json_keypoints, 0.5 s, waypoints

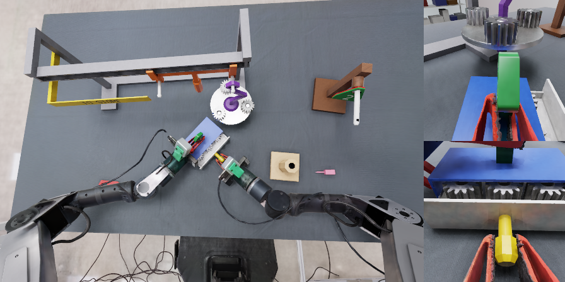R 342 5 17, 61 68 -41, 75 -67 1, 15. L 413 74 67, 70 -68 -23, -70 -72 0, 10. Camera 304 -8 717, 15 7 -99, -2 -100 -7
{"right": {"points": [269.4, -77.0, 65.9, 329.2, 16.3, 16.6, 355.6, -7.2, 16.8]}, "left": {"points": [329.7, 154.9, 95.0, 403.0, 62.8, 67.2, 423.9, 84.3, 67.1]}}

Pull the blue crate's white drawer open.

{"right": {"points": [245.9, -104.4, 64.4, 310.9, -16.1, 14.6, 325.9, -29.3, 14.8]}, "left": {"points": [333.7, 161.1, 95.4, 412.7, 74.8, 66.9, 426.3, 89.5, 67.0]}}
